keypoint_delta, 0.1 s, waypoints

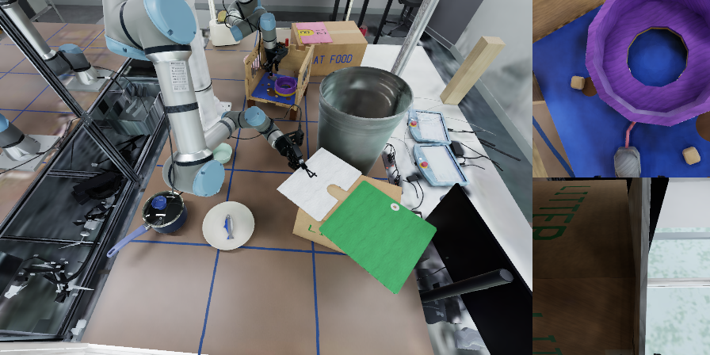R 151 769 576, 49 0 -87, 0 -100 0, 28. L 47 826 1369, 13 98 14, -67 19 -71, 48. Camera 991, 0 82 57, 100 0 0

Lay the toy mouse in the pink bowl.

R500500500500495499500504500 L504532505498502497504500503
